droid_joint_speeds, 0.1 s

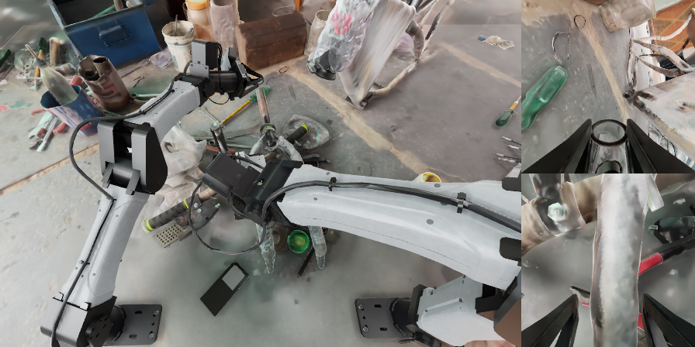R joints 59 108 74 -40 18 46, 254 6 61, 40 6 -91, 18 -98 1, 59. L joints -17 162 147 -12 40 -53, 640 -2 100, 46 -81 -35, -12 -45 89, 31. Camera 56 0 551, 48 -2 -88, -2 -100 1

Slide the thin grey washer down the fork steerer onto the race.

[0.00, 0.00, -0.01, -0.01, 0.01, 0.00, 0.40, 0.02, 0.01, 0.03, -0.02, -0.01, 0.03, 0.74]
